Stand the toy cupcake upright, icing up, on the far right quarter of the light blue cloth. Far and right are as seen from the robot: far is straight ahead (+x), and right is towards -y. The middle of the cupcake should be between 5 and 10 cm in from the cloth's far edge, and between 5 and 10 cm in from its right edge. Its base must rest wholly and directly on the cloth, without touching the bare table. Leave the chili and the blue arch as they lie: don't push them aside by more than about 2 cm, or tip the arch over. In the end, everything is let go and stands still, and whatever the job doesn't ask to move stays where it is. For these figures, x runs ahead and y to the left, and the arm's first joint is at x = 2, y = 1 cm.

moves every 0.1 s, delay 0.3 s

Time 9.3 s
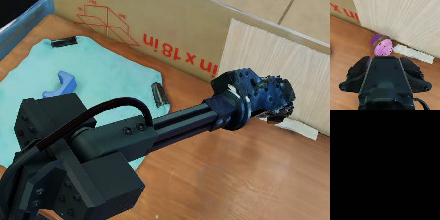C557 R533641344507589546401502512056

R488507500
R486502499
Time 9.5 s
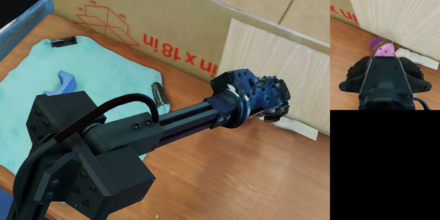C557 R533645347507589546401502512056

R484500500
R486499503500500500500
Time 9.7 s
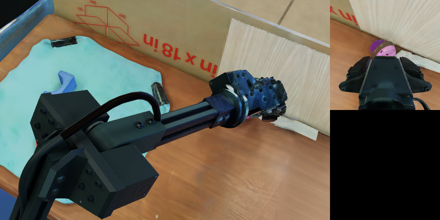C557 R533646348507588546401502512056

R489498503
R489499503
